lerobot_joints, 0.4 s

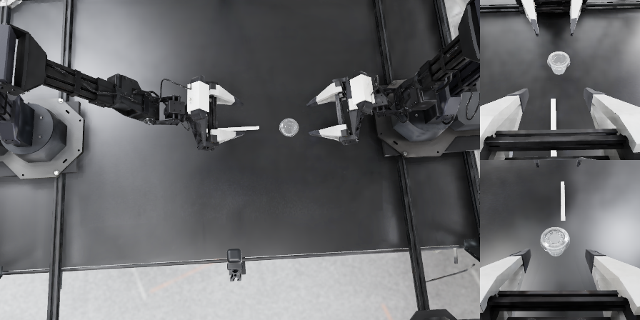R joints -1 1 87 -1 -64 0, -2 -202 62, 0 92 -39, 100 0 -1, 66. L joints 0 14 42 0 -32 1, -3 -20 92, -1 -92 -40, -100 2 -2, 66. Camera -313 -14 971, 24 -1 -97, -6 -100 -1
{"right_j1.pos": -1.0, "right_j2.pos": 0.7, "right_j3.pos": 86.8, "right_j4.pos": -0.7, "right_j5.pos": -64.1, "right_j6.pos": 0.3, "right_grip.pos": 99, "left_j1.pos": -0.4, "left_j2.pos": 14.3, "left_j3.pos": 41.8, "left_j4.pos": 0.4, "left_j5.pos": -32.5, "left_j6.pos": 1.2, "left_grip.pos": 100}

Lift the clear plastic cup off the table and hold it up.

{"right_j1.pos": -1.2, "right_j2.pos": 4.6, "right_j3.pos": 87.1, "right_j4.pos": -1.4, "right_j5.pos": -67.8, "right_j6.pos": -0.1, "right_grip.pos": 99, "left_j1.pos": -0.4, "left_j2.pos": 15.0, "left_j3.pos": 39.6, "left_j4.pos": 0.5, "left_j5.pos": -32.1, "left_j6.pos": 0.5, "left_grip.pos": 100}
